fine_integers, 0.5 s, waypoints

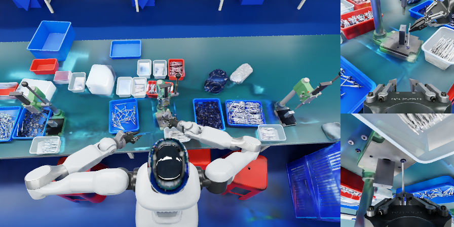R 490 17 124, 54 62 -57, -78 62 -7, 6. L 370 186 137, 53 -53 -67, -71 -71 0, 27. Camera -143 11 1407, 47 -3 -88, -3 -100 2
48958,1703,12400,-9975,19741,4296,596,37018,18585,13693,24137,-9927,10790,2689

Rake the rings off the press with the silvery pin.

49050,1645,11682,-9930,19756,4410,0,37032,18587,13705,24135,-9942,10758,2810
